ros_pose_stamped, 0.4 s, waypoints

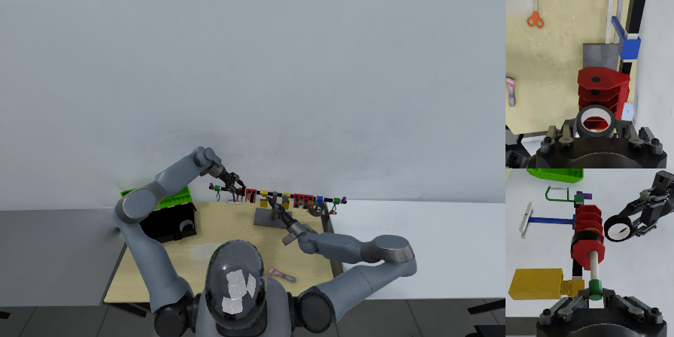R 529 -111 299, 80 59 8, -9 0 100, 18. L 548 24 352, -2 -58 -82, 99 -15 8, 52. Camera -111 -51 1242, 68 2 -74, 0 -100 -3
right_pose: {position: {x: 0.5290, y: -0.1107, z: 0.2994}, orientation: {x: 0.291, y: 0.614, z: 0.645, w: 0.350}}
right_gripper: {position: 0.0179}
left_pose: {position: {x: 0.5479, y: 0.0244, z: 0.3523}, orientation: {x: 0.730, y: 0.613, z: -0.203, w: 0.223}}
left_gripper: {position: 0.0522}

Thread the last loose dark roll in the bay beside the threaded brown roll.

right_gripper: {position: 0.0000}
left_pose: {position: {x: 0.5482, y: 0.0242, z: 0.3408}, orientation: {x: 0.730, y: 0.613, z: -0.204, w: 0.222}}
left_gripper: {position: 0.0113}
